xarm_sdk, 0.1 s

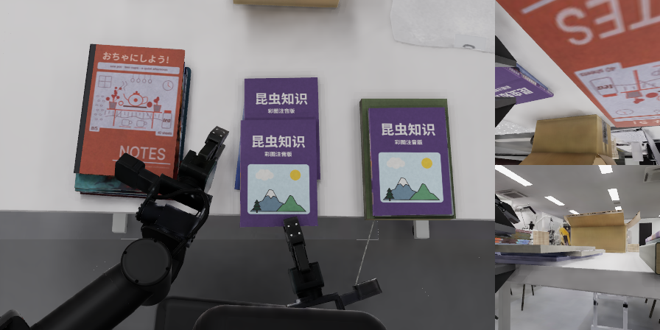R 280 -40 17, 94 33 0, 0 -1 -100, 31. L 422 112 67, 82 -29 -49, 47 -17 87, 31. Camera 138 31 1152, 22 2 -98, 9 -100 0
right.set_servo_cartesian([280.3, -39.7, 17.0, -90.2, -0.3, -70.5])
right.set_gripper_position(250)
left.set_servo_cartesian([421.6, 111.6, 66.8, 119.6, 0.0, 70.4])
left.set_gripper_position(251)

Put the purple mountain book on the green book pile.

right.set_servo_cartesian([280.2, -39.8, 16.7, -90.2, -0.3, -70.5])
left.set_servo_cartesian([421.6, 111.5, 66.8, 119.5, 0.0, 70.5])
left.set_gripper_position(253)
